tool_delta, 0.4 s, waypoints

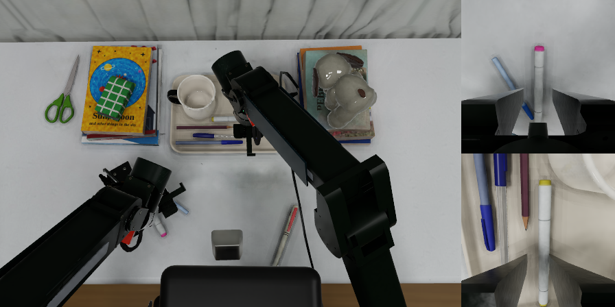R 25 819 294, 1 99 16, -2 -16 99, 23. L -173 803 93, -7 99 14, -86 1 -51, 38. Camera 843, -1 97 26, 100 1 0

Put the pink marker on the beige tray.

R480440460505500465514 L497504528498498500462
